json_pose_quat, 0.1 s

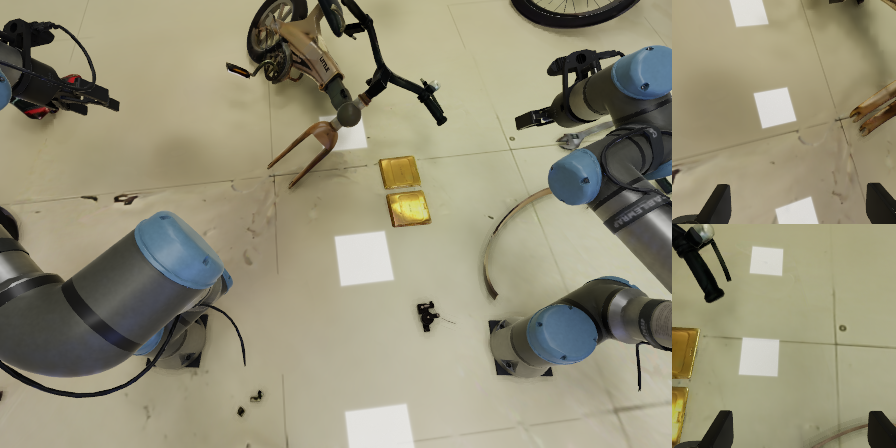R 450 -435 350, 50 -1 -87, 17 -98 11, 88. L 414 533 421, 36 -29 -89, -12 -96 26, 88. Camera -142 8 1001, 44 2 -90, 2 -100 -2
{"right": {"position": [0.450, -0.435, 0.350], "rotation": [0.031, 0.961, 0.097, 0.257], "gripper": 0.088}, "left": {"position": [0.414, 0.533, 0.421], "rotation": [0.142, 0.970, -0.032, 0.192], "gripper": 0.088}}

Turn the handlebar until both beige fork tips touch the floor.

{"right": {"position": [0.460, -0.425, 0.342], "rotation": [0.033, 0.959, 0.111, 0.257]}, "left": {"position": [0.418, 0.537, 0.423], "rotation": [0.157, 0.969, -0.037, 0.186]}}
